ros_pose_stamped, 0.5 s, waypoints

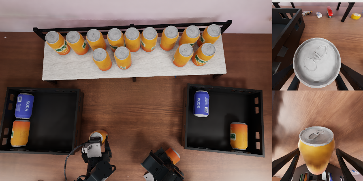R 146 -122 40, 13 -12 -98, 76 65 2, 92. L 236 166 63, 80 7 -60, 9 -100 1, 66. Camera 297 -4 849, 19 2 -98, 1 -100 -1
right_pose: {position: {x: 0.1456, y: -0.1219, z: 0.0400}, orientation: {x: 0.419, y: 0.904, z: -0.028, w: 0.082}}
right_gripper: {position: 0.0916}
left_pose: {position: {x: 0.2360, y: 0.1661, z: 0.0633}, orientation: {x: -0.893, y: -0.043, z: -0.448, w: 0.016}}
left_gripper: {position: 0.0660}

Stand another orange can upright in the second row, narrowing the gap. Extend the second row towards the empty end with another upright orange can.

right_pose: {position: {x: 0.1437, y: -0.1267, z: 0.0335}, orientation: {x: 0.417, y: 0.905, z: -0.042, w: 0.074}}
right_gripper: {position: 0.0926}
left_pose: {position: {x: 0.2383, y: 0.1637, z: 0.0878}, orientation: {x: -0.891, y: -0.042, z: -0.452, w: 0.016}}
left_gripper: {position: 0.0250}
